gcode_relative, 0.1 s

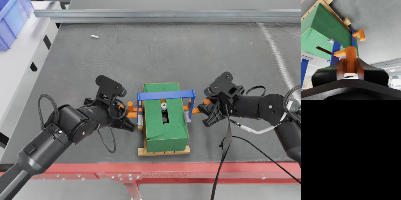R 316 -216 240, 58 38 -72, -60 80 -6, 22. L 319 49 239, 56 -37 -74, 59 80 4, 22. Camera 0 -9 746, 57 -5 -82, -10 -99 -1

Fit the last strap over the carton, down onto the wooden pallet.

T1 G91 G1 X0.4 Y-1.2 Z-3.1 A-1.2 B-0.1 C-0.1 S0.0
T2 G91 G1 X0.3 Y1.4 Z-3.1 A1.4 B-0.1 C-0.2 S0.0
